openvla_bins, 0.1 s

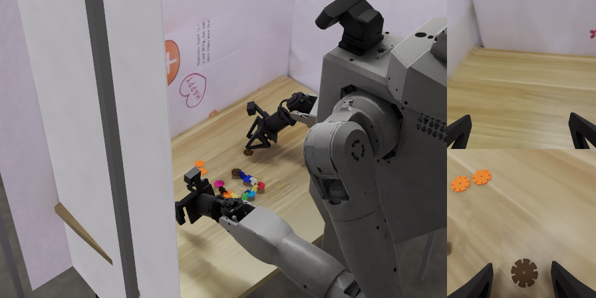R 85 -26 2319, -73 51 46, 10 -59 80, 54. L -123 133 2004, -72 -16 68, 65 -50 58, 89. Camera 1542, 0 -76 -65

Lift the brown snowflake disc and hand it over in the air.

128 129 130 128 128 128 154 128 128 128 128 128 128 253
